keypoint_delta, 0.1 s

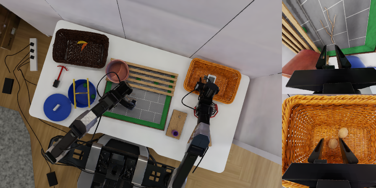R 368 1359 126, 21 71 67, 96 0 -29, 49. L -109 1335 47, 12 98 16, -58 20 -79, 29. Camera 1415, 0 100 4, 100 0 0

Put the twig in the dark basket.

R498500500496500502504500499 L500500500498501496503499504
